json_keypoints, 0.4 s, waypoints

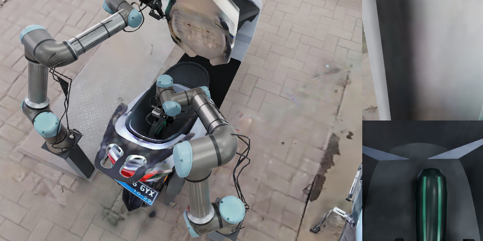R 302 8 616, -19 0 -98, 3 100 0, 58. L 689 122 1007, 15 -86 -49, -96 0 -29, 72. Camera -351 -410 2066, 43 20 -88, 42 -91 0
{"right": {"points": [325.5, 7.2, 733.5, 301.2, -31.3, 615.8, 303.7, 46.8, 615.7]}, "left": {"points": [671.6, 225.1, 1065.6, 644.9, 122.0, 993.7, 733.2, 121.6, 1020.5]}}

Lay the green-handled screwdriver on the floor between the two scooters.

{"right": {"points": [316.4, 8.3, 696.3, 291.4, -30.9, 579.0, 293.2, 47.3, 578.6]}, "left": {"points": [671.5, 225.2, 1065.5, 664.3, 121.9, 999.5, 713.8, 121.7, 1014.7]}}
